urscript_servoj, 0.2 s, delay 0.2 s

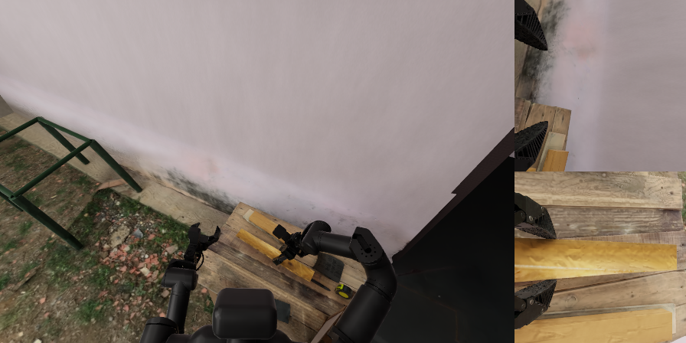R joints -114 -39 137 -103 -95 28 7, 468 -127 78, 17 38 -91, 86 -51 -5, 58. L joints -2 10 2 -119 8 42 -5, 594 237 154, 95 -11 -28, -12 -99 -1, 95. Camera -63 -33 1232, 70 2 -71, 5 -100 2
servoj([-1.9865, -0.6894, 2.3860, -1.7913, -1.6601, 0.4912, 0.1221]) # right
rq_move(98) # right
servoj([-0.0273, 0.1681, 0.0314, -2.0830, 0.1458, 0.7336, -0.0817]) # left
rq_move(0) # left

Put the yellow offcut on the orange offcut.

servoj([-1.9468, -0.5940, 2.3660, -1.5865, -1.6621, 0.4951, 0.2186]) # right
rq_move(208) # right
